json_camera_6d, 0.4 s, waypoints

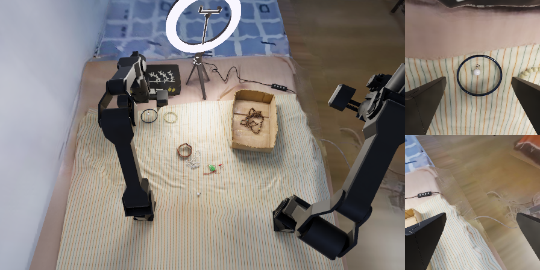R 447 -76 652, 39 -20 90, 84 46 -27, 86. L -224 -102 952, -1 47 89, 100 -7 4, 81. Camera 831, 2 -48 -88
{"right": {"position": [0.447, -0.076, 0.652], "rotation": [0.364, -0.863, -0.351, 0.844, 0.465, -0.267], "gripper": 0.086}, "left": {"position": [-0.224, -0.102, 0.952], "rotation": [-0.079, -0.883, 0.463, 0.997, -0.067, 0.043], "gripper": 0.081}}

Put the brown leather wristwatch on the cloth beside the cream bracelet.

{"right": {"position": [0.447, -0.076, 0.652], "rotation": [0.360, -0.864, -0.351, 0.846, 0.461, -0.267], "gripper": 0.086}, "left": {"position": [-0.212, -0.098, 0.947], "rotation": [-0.078, -0.886, 0.457, 0.997, -0.066, 0.042], "gripper": 0.080}}
